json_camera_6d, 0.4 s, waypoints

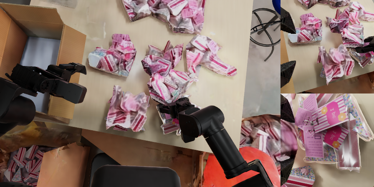R 134 38 1208, -17 -18 97, -96 25 -13, 77. L -204 -40 915, 32 0 95, -36 92 12, 60. Camera 1273, 0 -22 -98
{"right": {"position": [0.134, 0.038, 1.208], "rotation": [0.223, 0.952, 0.212, -0.959, 0.252, -0.126], "gripper": 0.077}, "left": {"position": [-0.204, -0.040, 0.915], "rotation": [0.875, 0.383, -0.295, -0.363, 0.924, 0.124], "gripper": 0.060}}

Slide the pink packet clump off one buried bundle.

{"right": {"position": [0.127, -0.029, 1.230], "rotation": [0.218, 0.954, 0.206, -0.958, 0.250, -0.140], "gripper": 0.076}, "left": {"position": [-0.205, -0.039, 0.915], "rotation": [0.874, 0.385, -0.296, -0.365, 0.923, 0.124], "gripper": 0.060}}
